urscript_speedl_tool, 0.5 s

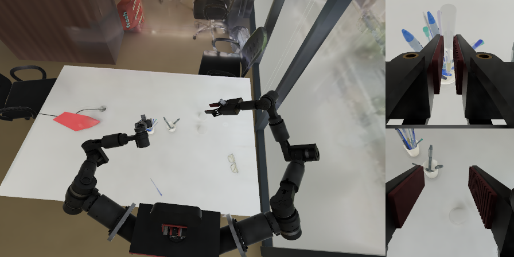R 119 1005 692, -64 67 38, 52 1 86, 47. L -288 1199 718, -10 79 61, 97 -7 25, 10. Camera 1367, 2 88 48, 100 -2 0

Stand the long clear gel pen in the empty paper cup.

speedl(in_tool([0.000, 0.000, 0.000, 0.00, 0.00, 0.00]), a=5) # right
rq_move(109) # right
speedl(in_tool([-0.005, -0.003, 0.008, 0.00, 0.00, 0.00]), a=5) # left
rq_move(242) # left
